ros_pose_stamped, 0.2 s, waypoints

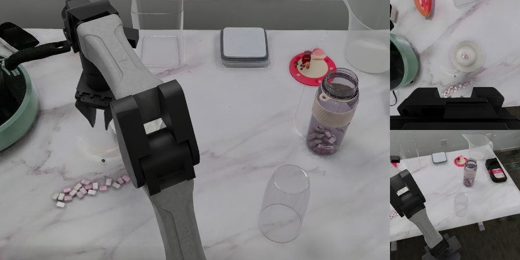R 382 74 142, 18 -1 -98, -48 -87 -8, 24. Camera -285 103 941, 59 -19 -79, -31 -95 0
pose: {position: {x: 0.3820, y: 0.0737, z: 0.1419}, orientation: {x: -0.964, y: 0.251, z: -0.090, w: 0.020}}
gripper: {position: 0.0240}

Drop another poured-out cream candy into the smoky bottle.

pose: {position: {x: 0.3430, y: 0.1380, z: 0.1233}, orientation: {x: -0.966, y: 0.248, z: -0.061, w: 0.038}}
